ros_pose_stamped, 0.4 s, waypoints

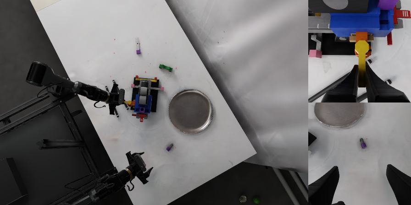R 233 -283 203, 67 3 -74, 6 -100 1, 77. L 266 56 101, 42 -28 -86, -57 -82 -1, 10. Camera 310 -223 1442, 8 14 -99, 88 -48 0
right_pose: {position: {x: 0.2325, y: -0.2833, z: 0.2027}, orientation: {x: -0.933, y: -0.028, z: -0.360, w: 0.008}}
right_gripper: {position: 0.0767}
left_pose: {position: {x: 0.2656, y: 0.0564, z: 0.1008}, orientation: {x: 0.920, y: -0.288, z: 0.253, w: 0.075}}
left_gripper: {position: 0.0098}

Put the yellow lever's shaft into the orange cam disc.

right_pose: {position: {x: 0.2298, y: -0.2838, z: 0.1947}, orientation: {x: -0.939, y: -0.029, z: -0.342, w: 0.008}}
right_gripper: {position: 0.0776}
left_pose: {position: {x: 0.2656, y: 0.0564, z: 0.0948}, orientation: {x: 0.923, y: -0.283, z: 0.251, w: 0.077}}
left_gripper: {position: 0.0000}
